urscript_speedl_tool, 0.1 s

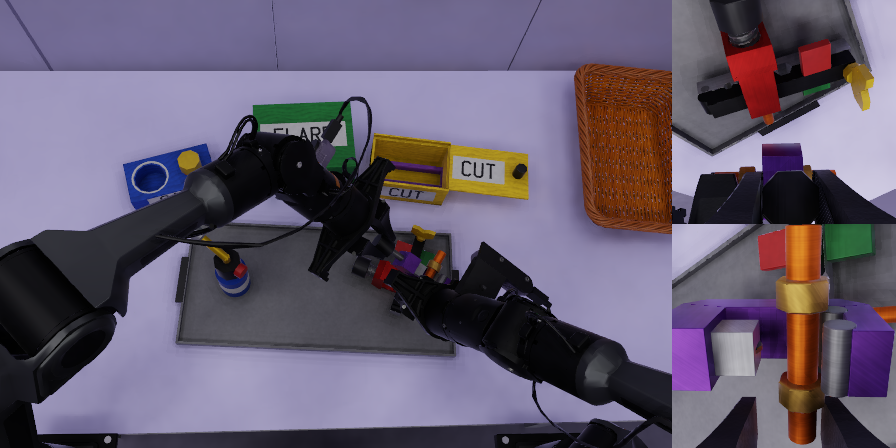R 130 757 216, -33 85 42, 79 49 -37, 28. L 81 709 278, 55 83 -12, 51 -21 83, 22. Camera 855, 3 92 39, 100 -4 0

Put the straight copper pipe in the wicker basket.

speedl(in_tool([0.001, 0.004, -0.002, 0.00, 0.00, 0.00]), a=5) # right
rq_move(183) # right
speedl(in_tool([0.018, 0.009, -0.004, -0.01, 0.10, 0.04]), a=5) # left
rq_move(255) # left
